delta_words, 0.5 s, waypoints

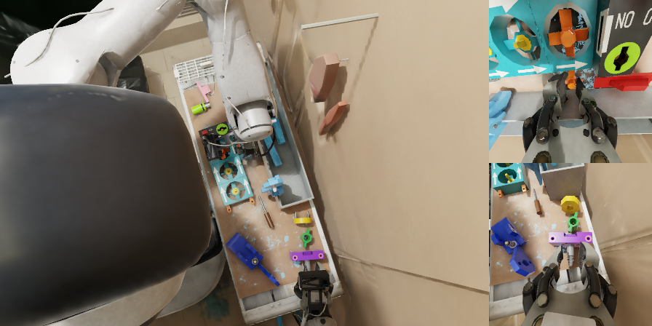R 174 1002 -91, -4 57 82, 100 -2 6, 29. L 0 1027 253, -8 100 -2, -24 0 97, 13. Camera 1056, 0 98 19, 100 0 0

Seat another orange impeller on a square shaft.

R down 1 tipaway 0 open 1 L left 9 up 85 near 15 ccw 1 close 13
